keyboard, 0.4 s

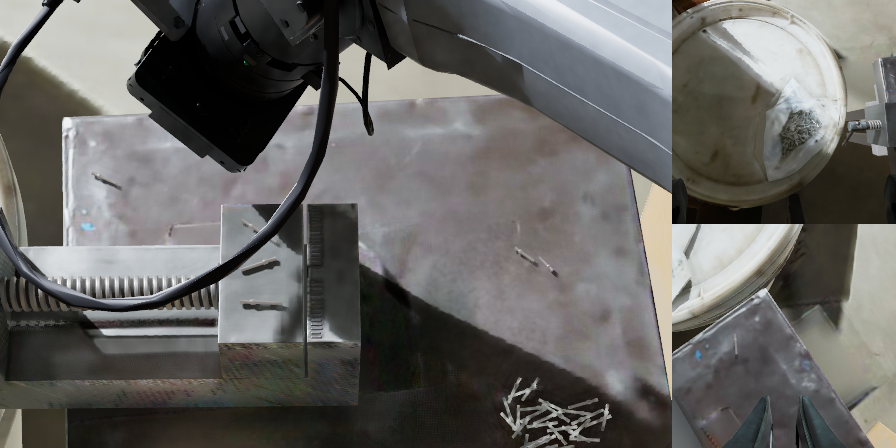R -70 644 412, -40 89 23, 50 0 87, 15. L -348 397 276, 2 87 49, 100 -1 -2, 98. Camera 707, 1 88 47, 100 -1 0

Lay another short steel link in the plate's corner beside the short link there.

R> d52 r1 s8 k1 e3 z2
